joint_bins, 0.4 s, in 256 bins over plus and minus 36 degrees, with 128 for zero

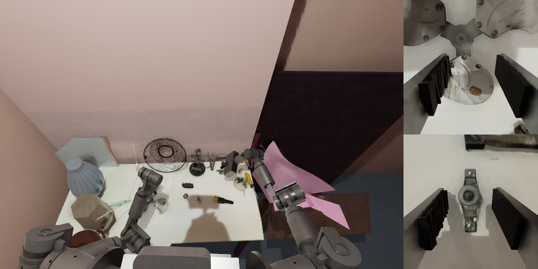R joints 156 -71 -124 -29 58 78 -66, 666 -179 20, 9 49 -87, 98 -19 0, 40. L joints 51 108 -81 -84 18 128 -91, 439 264 75, 0 0 -100, 91 -41 0, 40. Camera -86 -64 1299, 65 2 -76, 3 -100 -1

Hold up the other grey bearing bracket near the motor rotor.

128 128 128 128 128 128 128 0 128 128 128 128 128 128 128 107
